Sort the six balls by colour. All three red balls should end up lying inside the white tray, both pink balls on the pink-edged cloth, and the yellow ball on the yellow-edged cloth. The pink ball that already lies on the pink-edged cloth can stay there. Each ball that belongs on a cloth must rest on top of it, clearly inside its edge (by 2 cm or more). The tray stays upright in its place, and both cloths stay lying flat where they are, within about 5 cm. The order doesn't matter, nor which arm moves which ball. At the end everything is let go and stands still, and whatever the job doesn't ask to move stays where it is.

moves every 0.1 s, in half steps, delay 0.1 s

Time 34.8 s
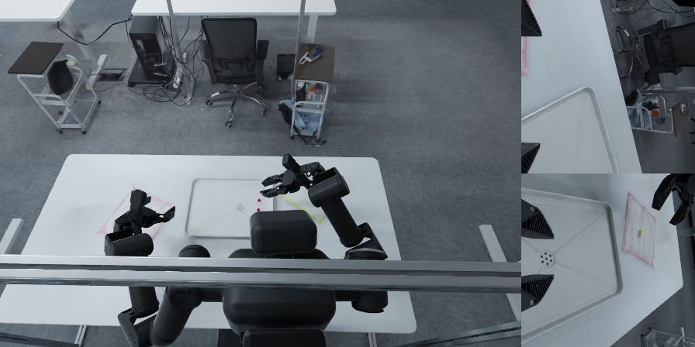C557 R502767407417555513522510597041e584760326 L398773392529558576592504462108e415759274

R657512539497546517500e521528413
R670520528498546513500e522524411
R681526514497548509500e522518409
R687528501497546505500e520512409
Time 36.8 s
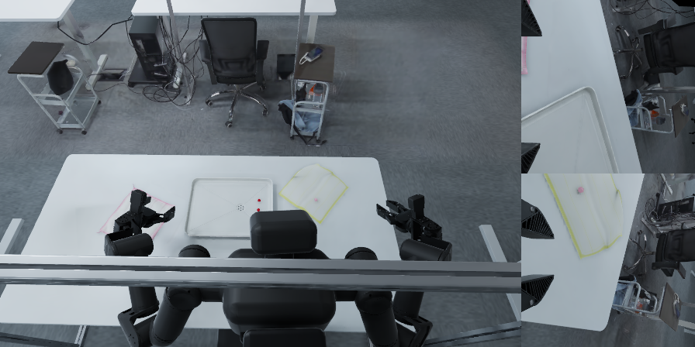C557 R618774389469557576593500537041e595760271 L398773392529558576592504462108e413758274

hold
L484514499489506508461
L467528498476510514461
L457534496471512517467
L459534495471514519483
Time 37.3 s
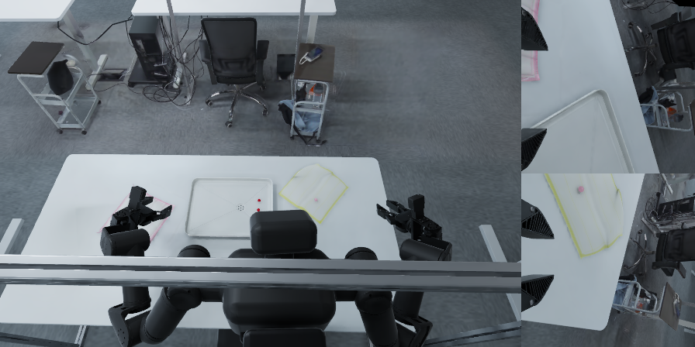C557 R618774388470557576593500537041e595760270 L393777392528570566589506456073e404752277

L459536495471514519500
L460538495471514517500
L459538495473512517500
L459534497473512519500
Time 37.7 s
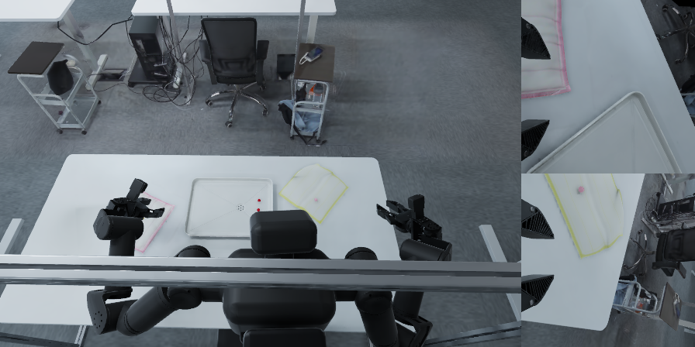C557 R618774388470557576593500537041e595760270 L384784391523585548584508446070e391740284

L459532497471514517500
L459532497471514517500
L457534496473512519500
L460534495473514517500
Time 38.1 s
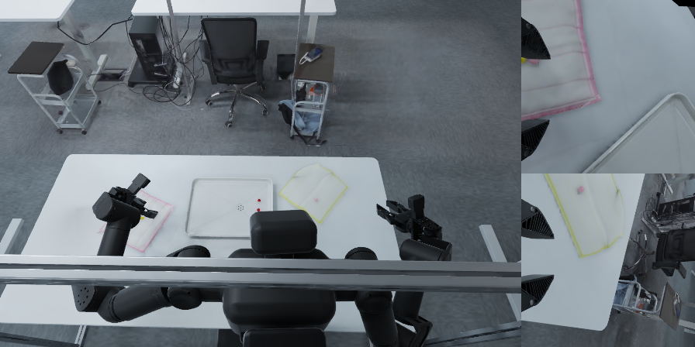C557 R618774388470557576593500537041e595760270 L376791391515595528577507437070e383729293

L460534495471514517500
L459530497473512517500
L476518500484508511500
L478514502490506510500
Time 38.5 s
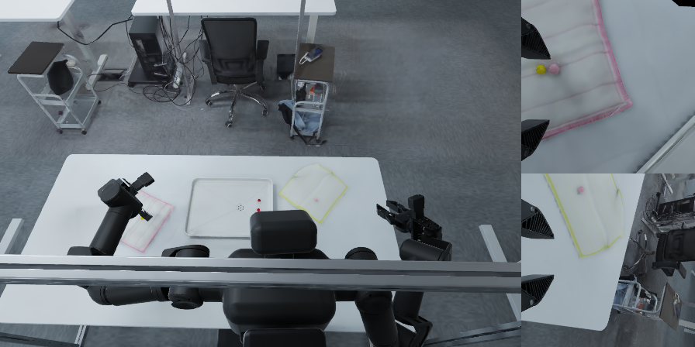C557 R618774388470557576593500537041e595760270 L369797390506599510571503430070e380721304

L478516500487506508500
L480516500487506508500
L486512502491504506500
L490512502492504503500
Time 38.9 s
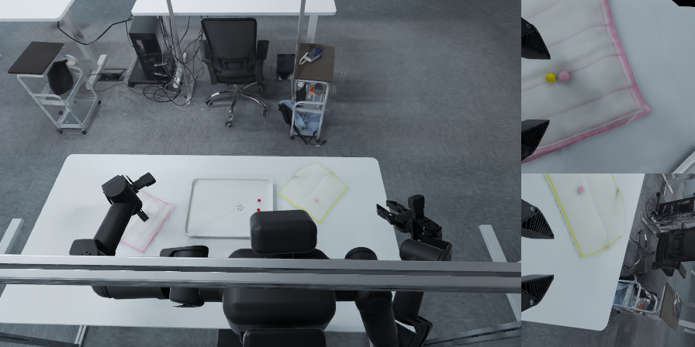C557 R618774388470557576593500537041e595760270 L365800390501600502568501427070e381721308

L490510502
L494510501
L494510499
L494510501
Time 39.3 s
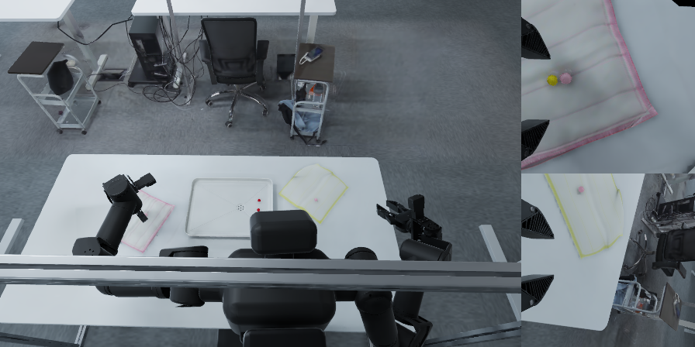C557 R618774388470557576593500537041e595760270 L363802390500600500567500426070e382722310

L492510499
L494506501
hold
hold
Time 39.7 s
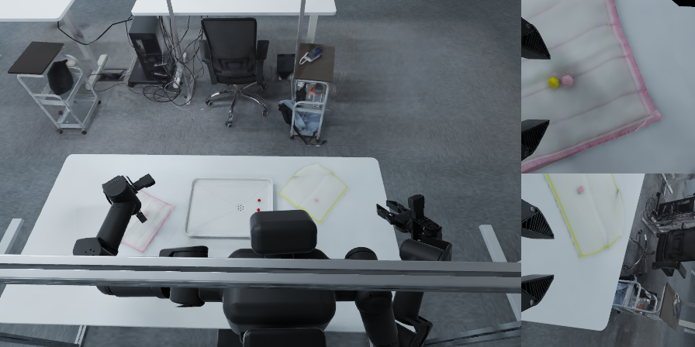C557 R618774388470557576593500537041e595760270 L362803390500600500567500426070e382723310

hold
hold
L494516503500500500460
L487532504500500500460
L488536502500498500465
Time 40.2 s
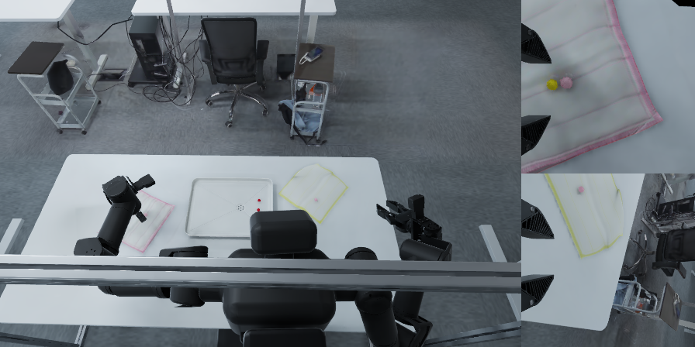C557 R618774388470557576593500537041e595760270 L361806390500600500567500426041e383725311

L492530503500498500484
L496522503500500500494
L498518502
L498510500500500500482
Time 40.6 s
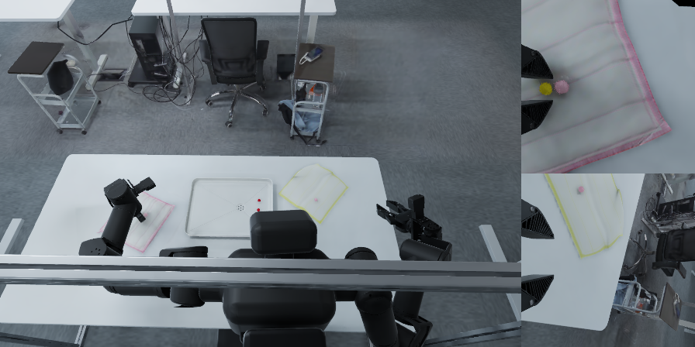C557 R618774388470557576593500537041e595760270 L360811391500600500567500426026e384727313

L500504500500500500482
L500500500500500500487
hold
hold
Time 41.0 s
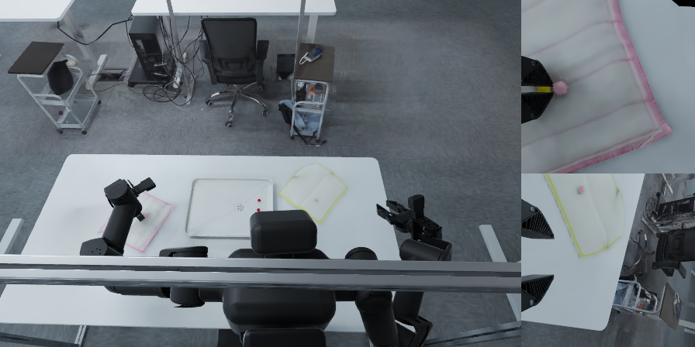C557 R618774388470557576593500537041e595760270 L360811391500600500567500426008e384728313

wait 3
L500494500
L500486500
L504448499
L506416501
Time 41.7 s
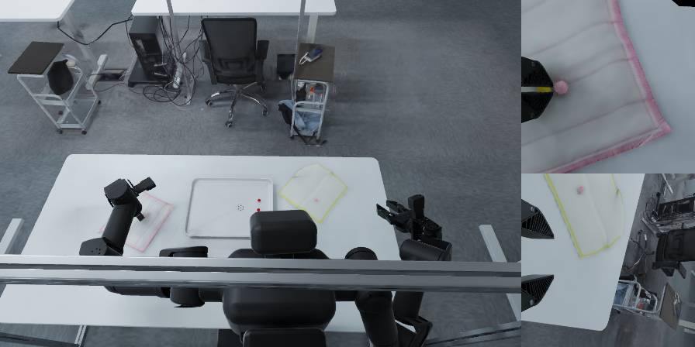C557 R618774388470557576593500537041e595760270 L361808390500600499568499426008e384726312

L503438506
L503480504
hold
hold
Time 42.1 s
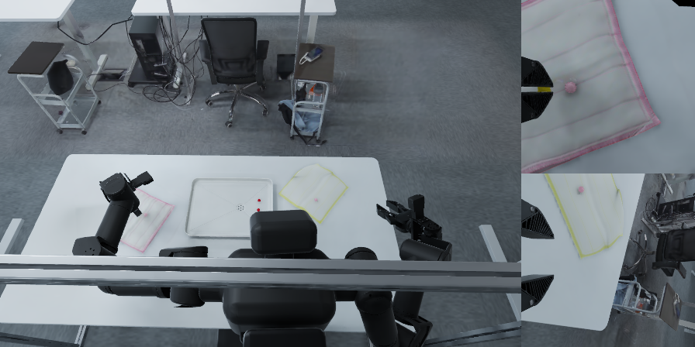C557 R618774388470557576593500537041e595760270 L361800391499600500567501426008e382722311

hold
L527484503502502498500
L552468509501506496500
L564466515503508495500
L562472517503508495500
L566476517503508495500
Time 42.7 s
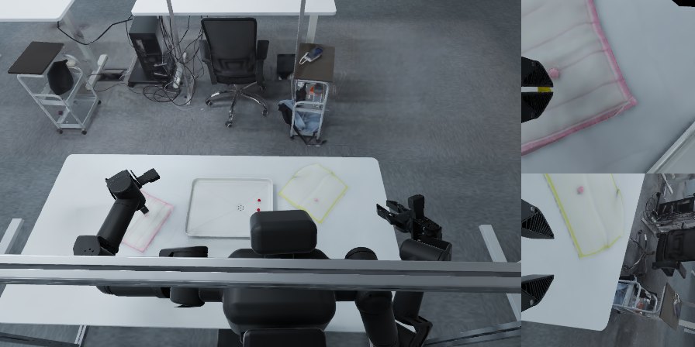C557 R618774388470557576593500537041e595760270 L373795393503600501564499423008e382722311

L568480518503508495500
L572484515503508495500
L570486518503506495500
L572486517503508495500e505500517
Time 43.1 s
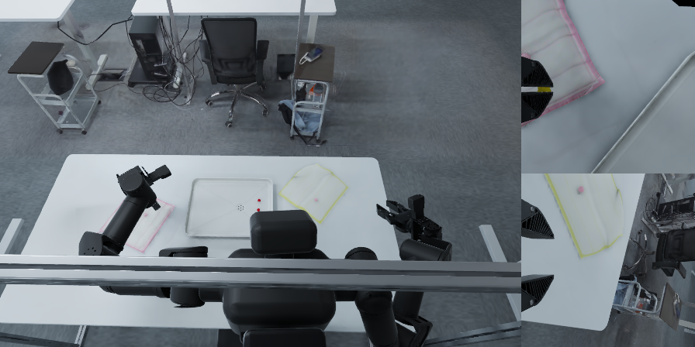C557 R618774388470557576593500537041e595760270 L386792396507600502561498421008e383724313

L572488517503508493500e503498518
L568486518503508495500
L570488518505508495500
L572490517505508495500
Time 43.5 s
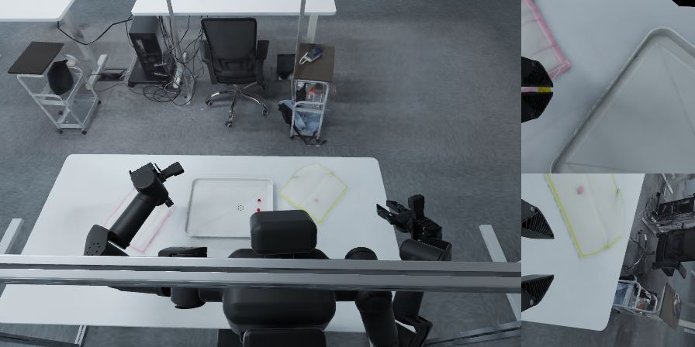C557 R618774388470557576593500537041e595760270 L401790399511599504556497417008e385725317

L572492515503508495500
L574492517503508495500
L572492517503508493500e512500530
L572492517503506493500e512498532
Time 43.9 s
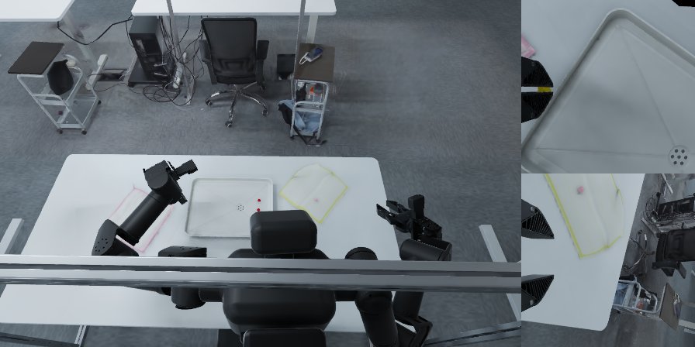C557 R618774388470557576593500537041e595760270 L416789401515599504552496415008e388728322

L568490518504506497500
L572494517503508495500
L572494517503508495500
L570496518503508495500
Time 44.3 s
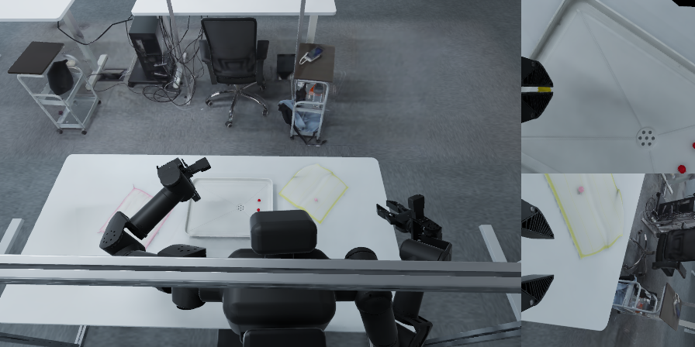C557 R618774388470557576593500537041e595760270 L430788404518598506548496413008e392730328

L574496515503508495500
L572496515503508495500
L572496517503508493500e524502532
L572496517503506493500e524502532
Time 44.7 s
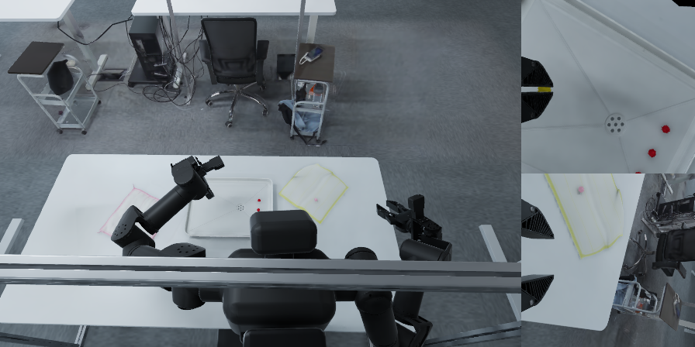C557 R618774388470557576593500537041e595760270 L445788407523597506543495410007e398733334

L568496518505506495500
L570500516503508495500
L568500516503506495500
L568500518503506495500
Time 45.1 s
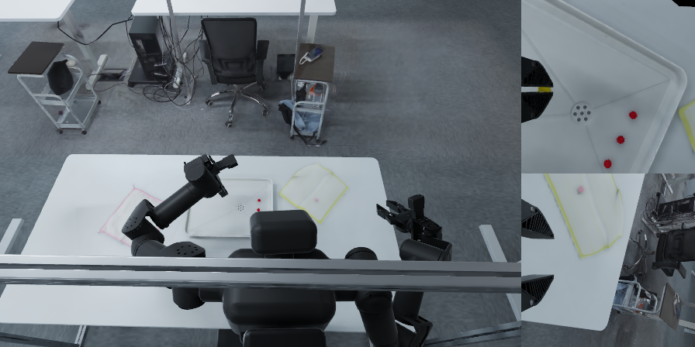C557 R618774388470557576593500537041e595760270 L459788410527596506539495408007e404734340

L570502518503506495500
L568502518503506495500
L568502518503506495500
L568502518503506495500
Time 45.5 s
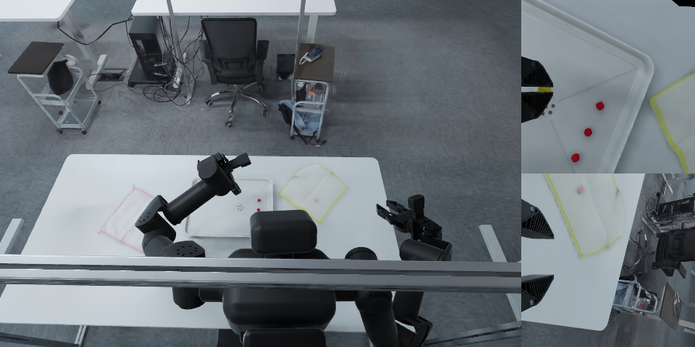C557 R618774388470557576593500537041e595760270 L474789413531595507534495406008e413737346

L570504518503508495500
L568504518505508495500
L568504518505506495500
L568506516503506495500
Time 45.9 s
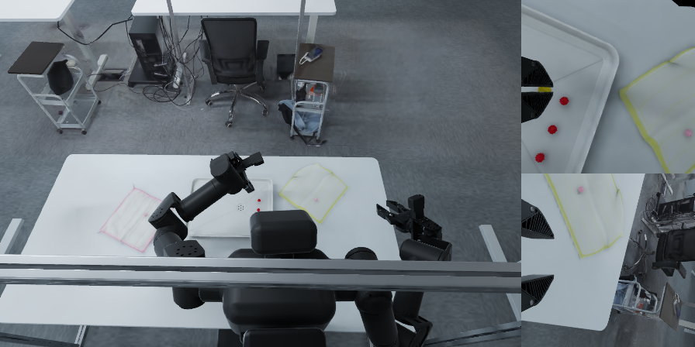C557 R618774388470557576593500537041e595760270 L488790416535593507529496404007e422740350

L570508516503506495500
L568508516503506495500
L568510516503506495500
L568512518503506495500
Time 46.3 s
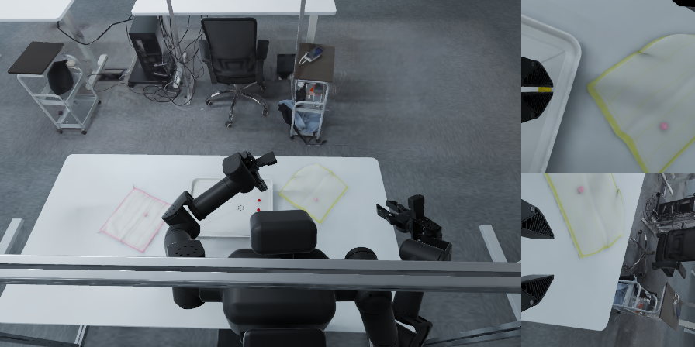C557 R618774388470557576593500537041e595760270 L503792418538592507525497403007e432742352

L568512516501506496500
L568512514501506496500
L568514516503506495500
L568518514503506495500
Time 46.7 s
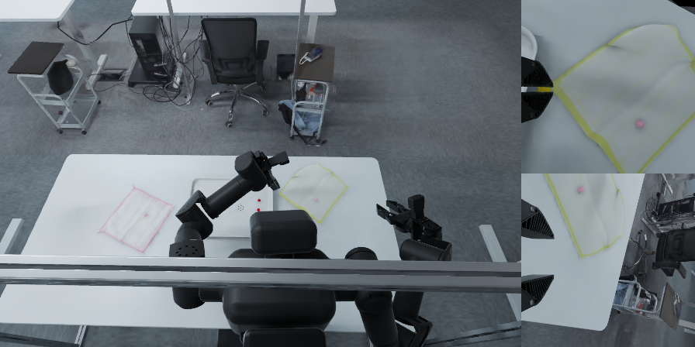C557 R618774388470557576593500537041e595760270 L517795421542591507520498402007e443742354

L566520515501506496500
L564524515501506494500
L560524516503506493500
L534516508
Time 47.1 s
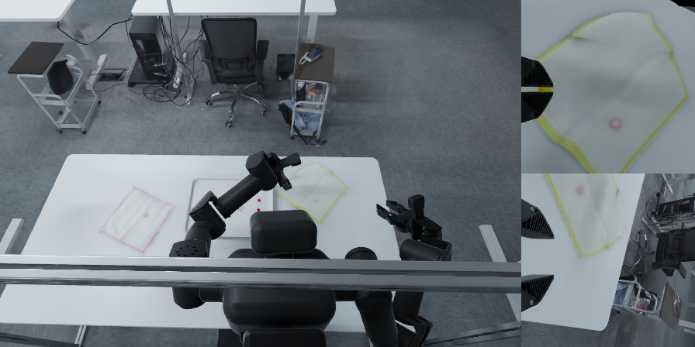C557 R618774388470557576593500537041e595760270 L530800424546589506515500401007e453742355

L527518505500502498500e514486510
L530522509502504498500e514484512
L526518510504504499500
L519516507502504498500
